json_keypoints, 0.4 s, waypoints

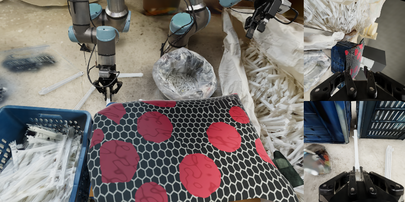R 418 -71 44, 48 4 -88, 8 -100 0, 18. L 318 462 423, 89 -29 -36, 42 22 88, 49. Camera 924 147 842, -55 -1 -84, -11 99 6
{"right": {"points": [360.1, -75.7, 149.6, 416.1, -52.3, 44.3, 419.3, -90.4, 44.5]}, "left": {"points": [211.2, 496.0, 466.1, 332.5, 469.4, 453.4, 303.3, 454.2, 392.9]}}

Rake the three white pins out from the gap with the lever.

{"right": {"points": [374.9, -62.0, 130.5, 434.6, -49.2, 26.7, 435.5, -69.2, 26.7]}, "left": {"points": [211.1, 495.9, 466.1, 332.4, 469.3, 453.3, 303.3, 454.2, 393.0]}}
